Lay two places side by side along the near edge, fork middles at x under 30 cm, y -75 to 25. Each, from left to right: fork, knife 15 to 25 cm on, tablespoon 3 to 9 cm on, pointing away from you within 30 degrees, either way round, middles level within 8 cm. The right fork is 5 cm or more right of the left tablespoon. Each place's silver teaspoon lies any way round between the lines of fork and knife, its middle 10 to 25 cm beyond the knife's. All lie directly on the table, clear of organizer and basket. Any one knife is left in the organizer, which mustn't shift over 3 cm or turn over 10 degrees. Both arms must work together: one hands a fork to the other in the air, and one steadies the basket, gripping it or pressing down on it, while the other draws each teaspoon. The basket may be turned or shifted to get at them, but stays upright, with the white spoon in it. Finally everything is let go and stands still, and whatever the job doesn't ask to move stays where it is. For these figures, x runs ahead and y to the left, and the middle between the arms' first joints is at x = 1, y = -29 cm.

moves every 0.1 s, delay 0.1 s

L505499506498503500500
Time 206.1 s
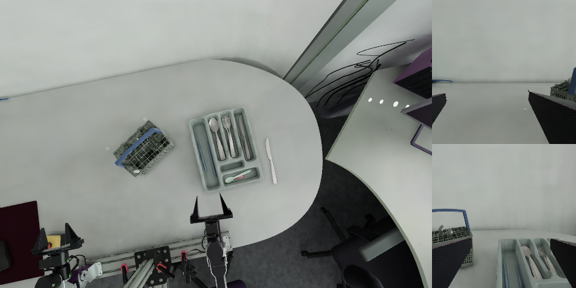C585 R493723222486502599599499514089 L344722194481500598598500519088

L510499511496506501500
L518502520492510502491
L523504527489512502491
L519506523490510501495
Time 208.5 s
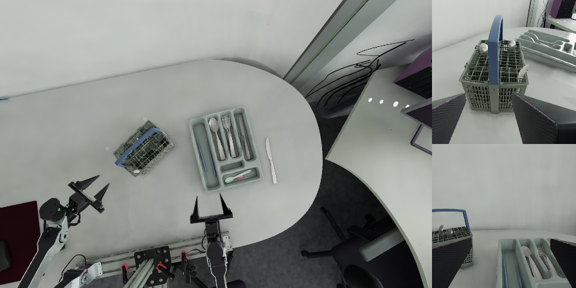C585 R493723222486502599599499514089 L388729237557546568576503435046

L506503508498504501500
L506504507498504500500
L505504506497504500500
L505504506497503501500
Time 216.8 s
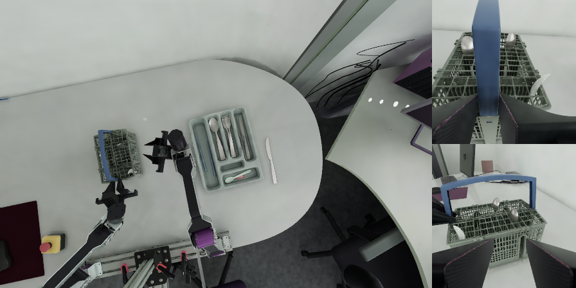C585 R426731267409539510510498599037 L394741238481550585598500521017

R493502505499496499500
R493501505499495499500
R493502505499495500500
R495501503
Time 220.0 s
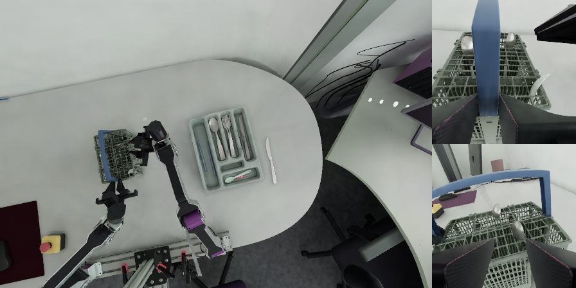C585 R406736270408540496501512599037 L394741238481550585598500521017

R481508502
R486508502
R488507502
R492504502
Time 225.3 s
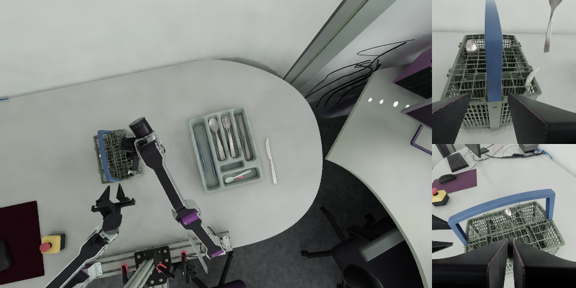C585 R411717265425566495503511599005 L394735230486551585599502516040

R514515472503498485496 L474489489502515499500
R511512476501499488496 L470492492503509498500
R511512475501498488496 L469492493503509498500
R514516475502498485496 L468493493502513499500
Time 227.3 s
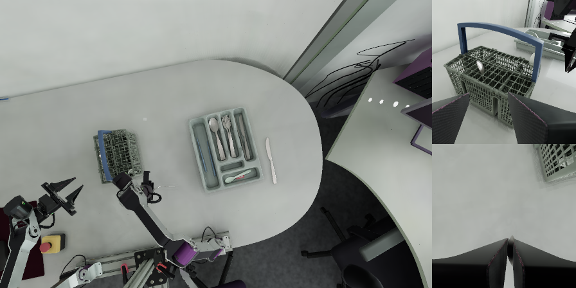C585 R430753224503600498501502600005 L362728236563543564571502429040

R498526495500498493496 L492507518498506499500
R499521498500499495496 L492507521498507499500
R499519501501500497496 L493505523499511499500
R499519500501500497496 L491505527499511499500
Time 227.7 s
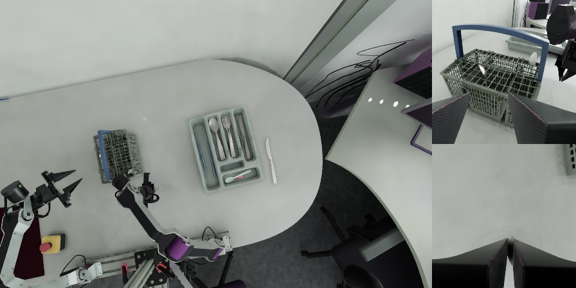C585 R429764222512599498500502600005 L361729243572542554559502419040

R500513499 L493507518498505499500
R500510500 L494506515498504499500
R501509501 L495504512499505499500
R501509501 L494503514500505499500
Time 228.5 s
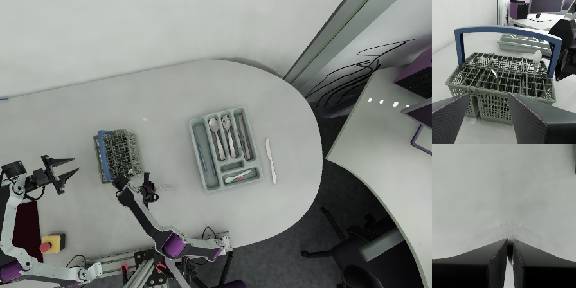C585 R428769222514599499500501600005 L358730254581541541545502411040

R501507501 L497503509499504499500
R501506501 L497504507
R501505500 L497504504
R502504500 L498503501
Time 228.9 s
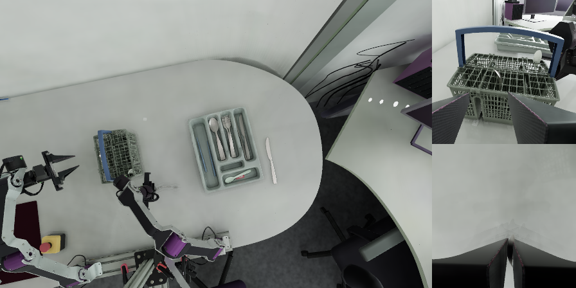C585 R428770222514599499500501600005 L357730256583540538541501409040

R501504500 L498502500
R501503501 L499501500
R501503501 L499502500
R501503501 L499502500
R501503501
R501503501
R501503501
R501503501
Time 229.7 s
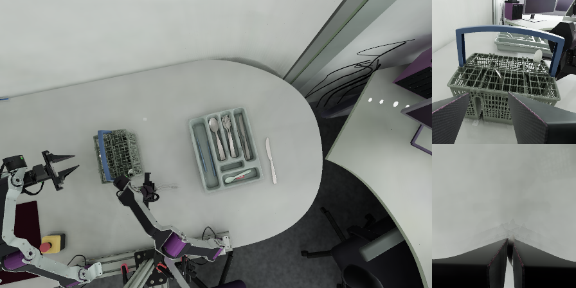C585 R428770222514599499500501600005 L357730256583540538541501409040

hold
hold
hold
hold
R500500500500500500530
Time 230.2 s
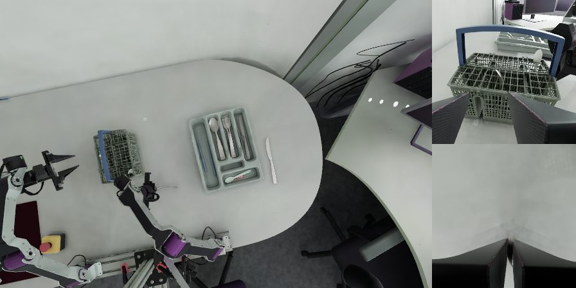C585 R429771222514599499500501600005 L357731256583540538541501409040

R500500500500500500530
R500499500500500500522
R499497500501500501505
R499497500
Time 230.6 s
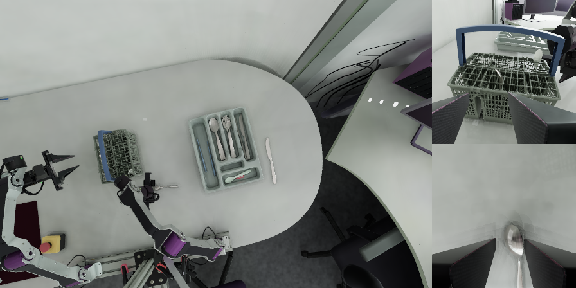C585 R429771222515599499500501600033 L357731256583540538541501409040

R500497500
R499496501
R500485500502502502500
R500473500503504504500
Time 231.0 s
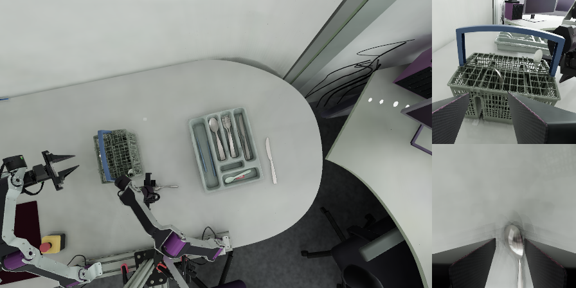C585 R429771222514599499500501600033 L357731256583540538541501409040

R499457499506508508500
R499448498508511511500
R497453497510512512500
R495462496510512513500
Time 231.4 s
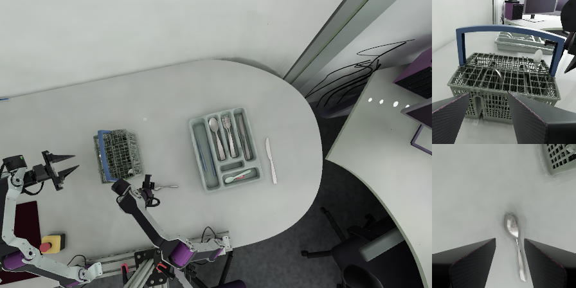C585 R429757222505600506514493599033 L357731256583540538541501409040

R493471495510512512500
R494474495510512512500
R492476495510512512500
R493477495510512512500
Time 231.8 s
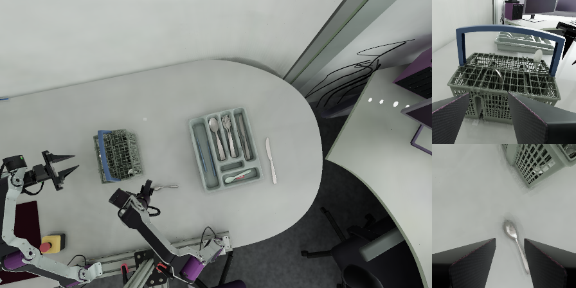C585 R426748220491598519534485593033 L357731256583540538541501409040

R492479496510512512500
R492480496510512512500
R491482495510512512500
R490482495510512512500
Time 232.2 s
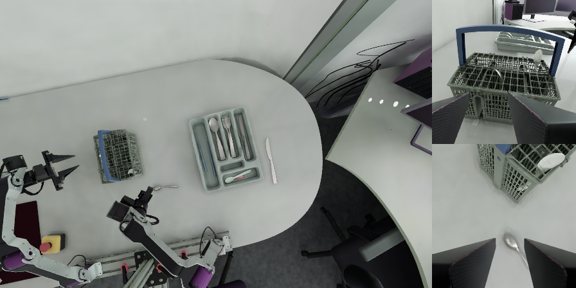C585 R423741219481592535554480582033 L357731256583540538541501409040

R489483496509512512500
R488484497509512512500
R487486498510512511500
R486487498510511511500
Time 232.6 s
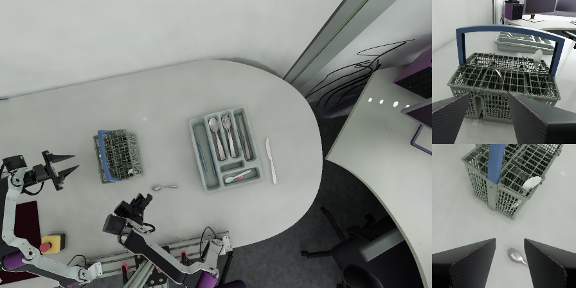C585 R418736219475583551572481567033 L357731256583540538541501409040

R484489499509511511500
R482490500509512511500
R479494502509512511506
R477497503509512511506
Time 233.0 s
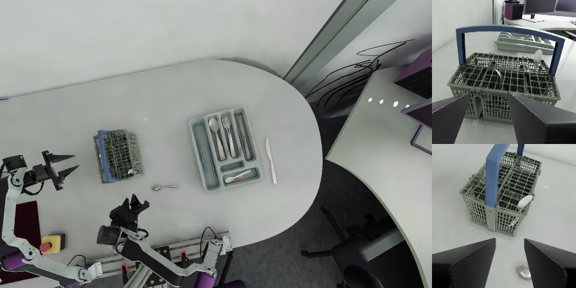C585 R412732219474571566585485550034 L357731256583540538541501409040

R477498504508511510506
R479498503507509508500
R482498502506507507500
R489498501503504504500
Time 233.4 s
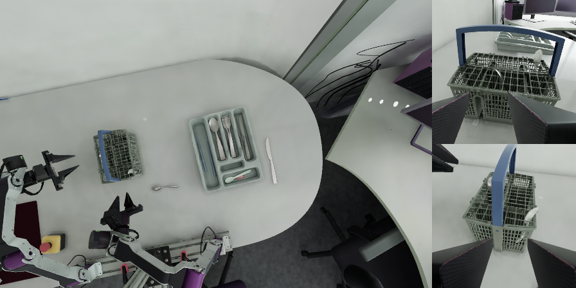C585 R404732221477560577594492534040 L357731256583540538541501409040

R491498501502503503500
R492496502503504504500
R491497501503504504500
R491498500503504504500
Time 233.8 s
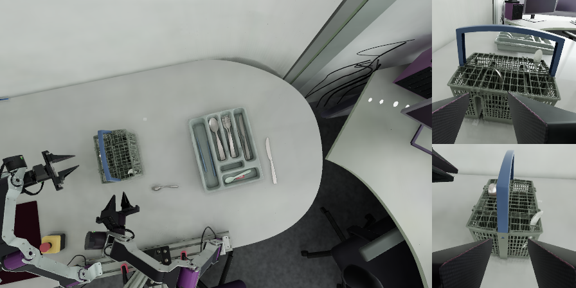C585 R401732222478556580596496529041 L357731256583540538541501409040

R491497501503504504500
R490497501503504504500
R493497500502503503500
R495497499
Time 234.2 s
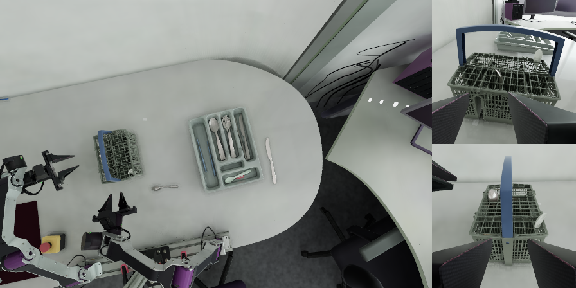C585 R398732223481552583597499523041 L357731256583540538541501409040

R498496499
R499496500
R500497500
R500497500
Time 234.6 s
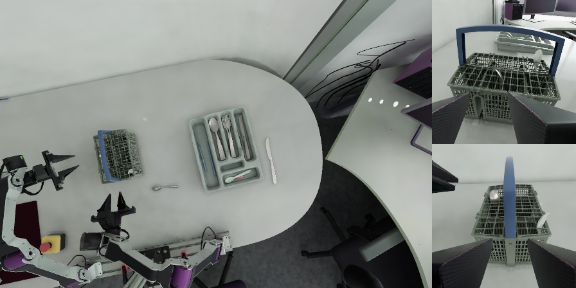C585 R397732223481551584597500523041 L357731256583540538541501409040

R500497499
R500497500
R500497500
R500497499
R500497499
R500497500
R500497500
R500497500
R500497499
R500497499
R500497500
R500497500
R500497500
R500497499
R500497500
R500497500
R500497500
R500497499
R500498499
R500497500
R498502505 L508502502499501500496
R497506510 L516504503498502500500
R496513517 L528507504497504499500
R496518523 L538511505496505499500
R497516519 L531510503496505500500
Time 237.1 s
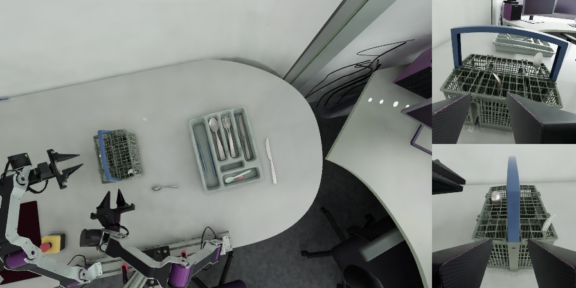C585 R395734227480550584597501523041 L363732258585540535539497408036

R498513518500500499494 L527510503497504500500
R496508518500499500494 L524510505498502500500
R498506517500500501495 L519508504
R498506513 L518509502
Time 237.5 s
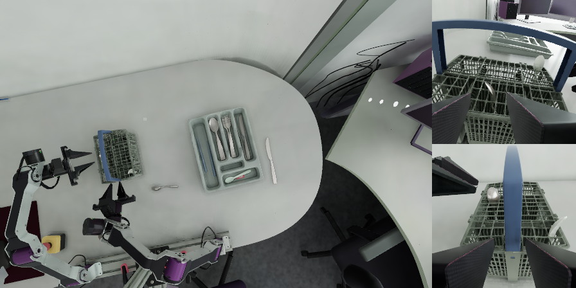C585 R394739233480550584597500523036 L373735260586541530536494407036

R497505509 L515508503
R498505508 L513506502
R499503506 L509504501
R499500503 L507503501
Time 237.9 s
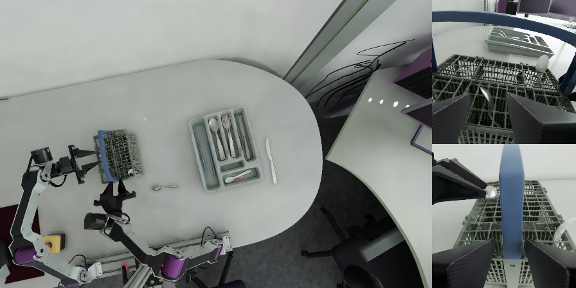C585 R394742237480550584597500523035 L377738261586541530535493407036

R499499501 L508504502
R499498501 L509505501
R500498501 L510506501
L509505501
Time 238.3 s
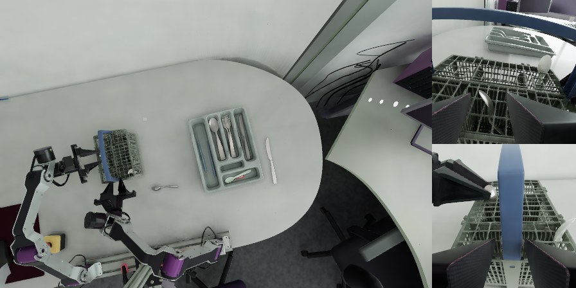C585 R393742237480550584597500523035 L379739261586541530535494407036

L507504501
R499498501 L504503500
R499498501 L503502500
R500498501500500500465 L503502500
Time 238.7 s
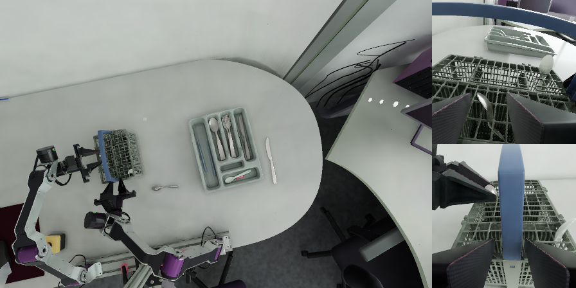C585 R393742237480550584597500523035 L381740262586541530535494407036

R500498501500500500465 L502502499
R500498501500500500480 L502501499
R500498501500500500482 L502501500
R500498501500500500482 L502501500
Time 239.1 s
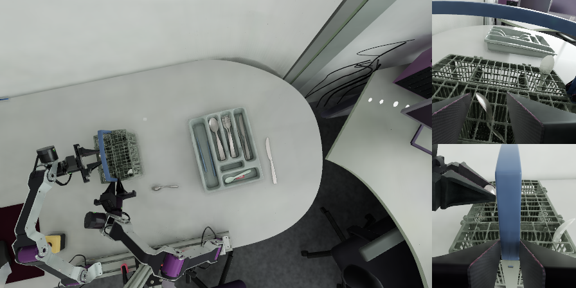C585 R393742237480550584597500523019 L381740262586541530535494407036

R500498501500500500482 L502501500
R499498501 L502501500499501500464
R499498501 L502501500500501500464
R499498501 L502501500500501500479
L502502499500501501493
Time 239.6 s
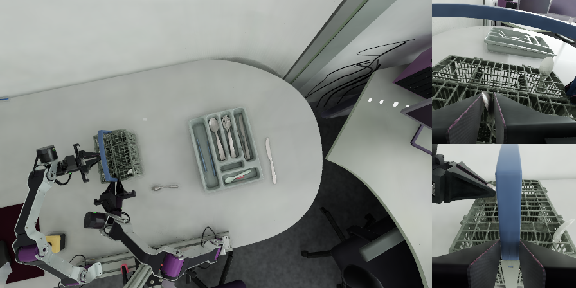C585 R393742237480551584597500523019 L381739262587541529535493407008

L502502499500501501494
L502502499500500501494
L502502500
L502503499
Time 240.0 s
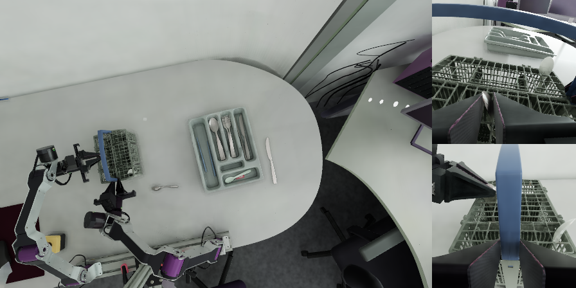C585 R393742237480551584597500523019 L381739262587541529535493407007

L502503499
L502503499
L502503499
L502503499
L502502499
L502502499
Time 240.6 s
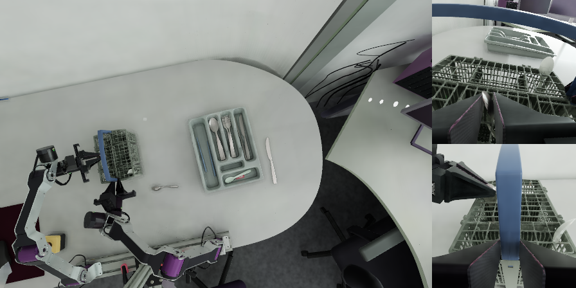C585 R393742237480551584597500523019 L381739262586541530535493407007

L502502499
L502502499
L502502499
L502502499
L502502499
L502502499
L502502499
L502502499
L502502500
L501496500
L501489500
L500477500
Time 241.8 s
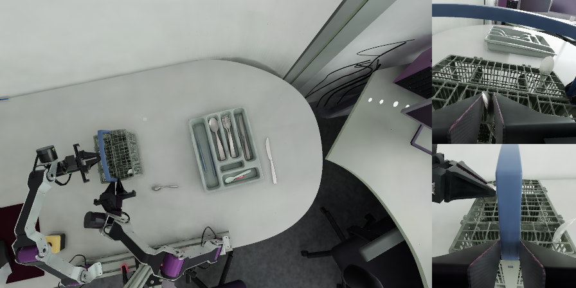C585 R393742237480551584597500523019 L381739262586542530535493407007

L500466500
L499459502503501499500
R499501498 L497454504505500499500
R499501498 L496457503503499499500
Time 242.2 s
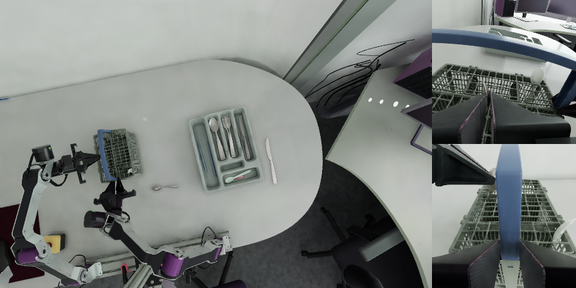C585 R393742238480551584597500523019 L382731261586543527534491406000

L495463502
L496468502
L496478502
L496481502
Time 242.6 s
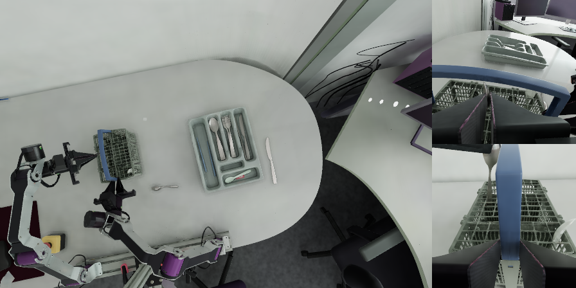C585 R393742238480551584597500523019 L382721261586543528534492406000

L497482501
L497482501
L496483501
L496484502
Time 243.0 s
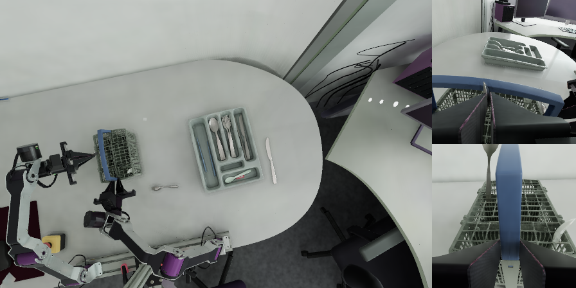C585 R393742238480551584597500523019 L382717261586543528534493406000

L496484502
L496486502
L496488501
L496491501
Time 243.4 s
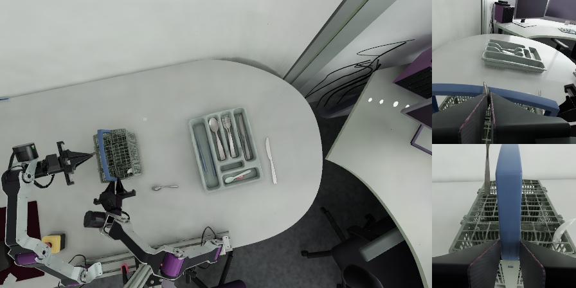C585 R393742238480551584597500523019 L382714261586543528534493406000

L496493501
L496494501
L496494501
L496494501
L496494501
L496494501
L496494501
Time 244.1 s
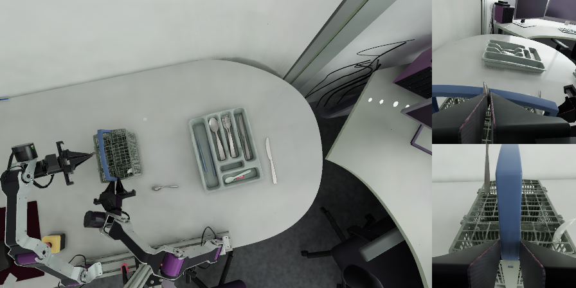C585 R393742238480551584597500523019 L382713261586543528534493406000

L496496501
L498497500
hold
hold
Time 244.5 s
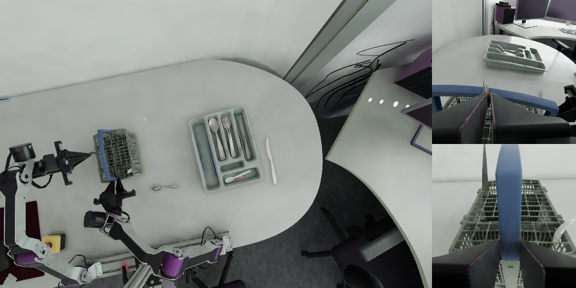C585 R393742238480551584597500523019 L381712261586543529534494406000

hold
R500500500500500500522 L491498496500502503500
R501500500500500500522 L482498491500503507500
R502494493500500500517 L472500487499504512500
R503488487 L469503482499505516500
R502488488 L478502488499503511500
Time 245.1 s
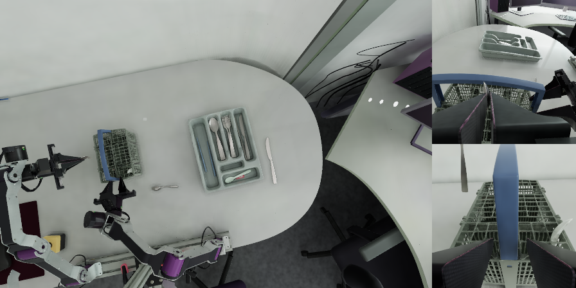C585 R394741237480551584597500523039 L374712256582553523529498404000

R508485483499499500500 L487506486499503510500
R517482479498499499500 L492513480499505513500
R516480479 L495511478498504512500
R523485489497498499500 L498507478500504511500
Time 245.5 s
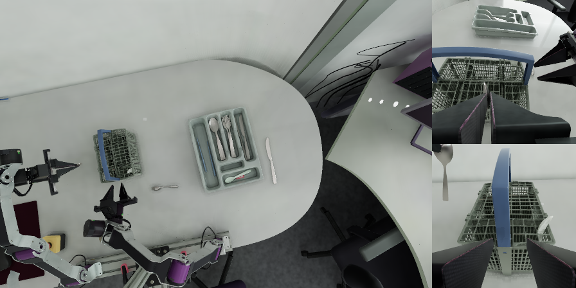C585 R398735230480552583597500523039 L368717250573566518524499403000

R533493496494497498500 L500509477501505512500
R539496499493497498500 L502512475500505512500
R528496502496499499500 L504506483500504508500
R527497501495499498500 L503506483501504508500
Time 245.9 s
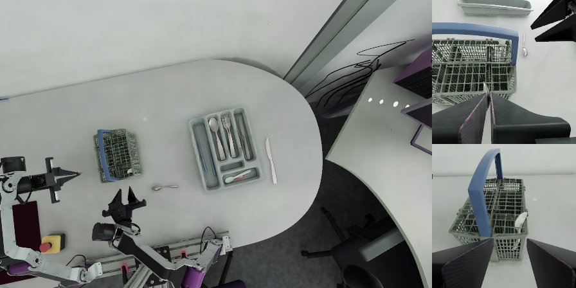C585 R408732228478558579596501526039 L367722242563576514519502402000

R532499501493497497500 L501510480501505511500
R541497503493498498500 L502513475500505512500
R528496502496499500500 L503507483501504508500
R527497501496499499500 L503507483501504508500
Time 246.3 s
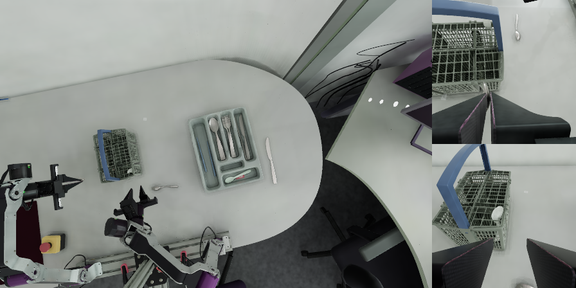C585 R420731228477565573596501529039 L367726235553584510513504401000

R532499501494497498500 L501511480500505511500
R541498504494498497500 L502513475500506512500
R528496503496500499500 L503507484501504508500
R527499504496500499500 L502507483500504508500
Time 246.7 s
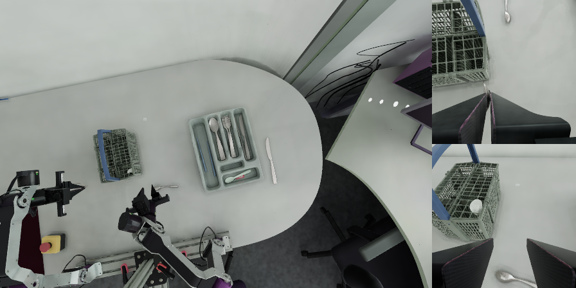C585 R432731229477570567595500532039 L366731228542591507507505400000

R531501506494498498500 L500510481500505511500
R540501508493500498500 L502513476500505512500
R526499506496501499500 L503508484501504508500
R526501507496501499500 L503508483501504508500
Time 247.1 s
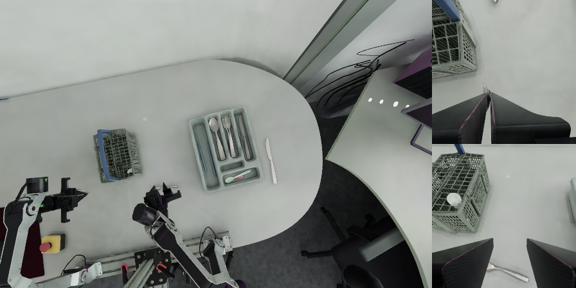C585 R444731232478576561594500533039 L366736221529595504501504400000

R530504510494499498500 L500512482501505511500
R538504514494502497500 L502515477500505512500
R525502509496502499500 L503510484500503508500
R523503510496501499495 L504514486500504508500
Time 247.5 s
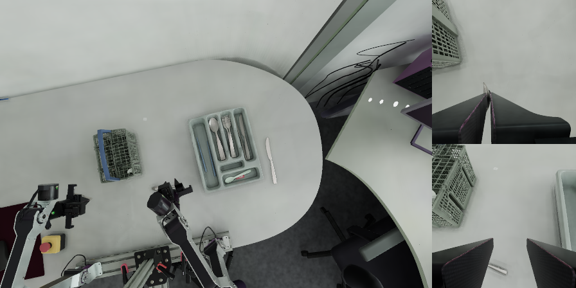C585 R455733235481581556595500533039 L366741214517599503495504400000

R528505514495501498495 L502521487501505511500
R535506518495503497500 L504526482500506512500
R522505512496502498500 L504517487499504508500
R522505512496502498500 L505521491499503507500
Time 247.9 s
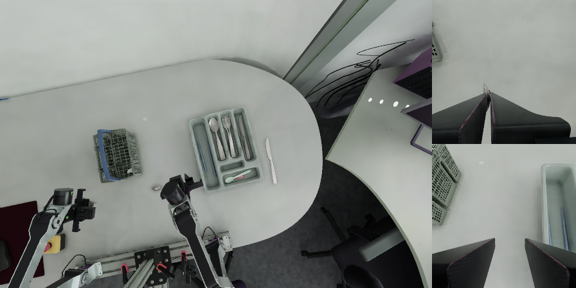C585 R465734240484584551595499531035 L367749209503600502489502401000

R526506515495501498500 L505529496501503509500
R533508519494503498500 L508538493499505510500
R522506513495502498500 L506529493498504507500
R522506513495502498493 L504523494498503504500
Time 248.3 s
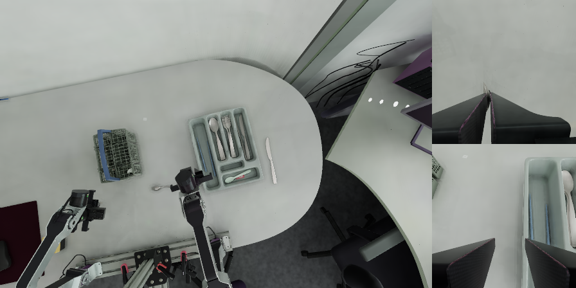C585 R475736246487588547596498529035 L368759207492600503485502401000

R527507516494501498494 L503522498500502504500
R534509520494503498500 L503524499500502505500
R522506513496502499500 L502518496498501503500
R521506512496502499500 L501513497
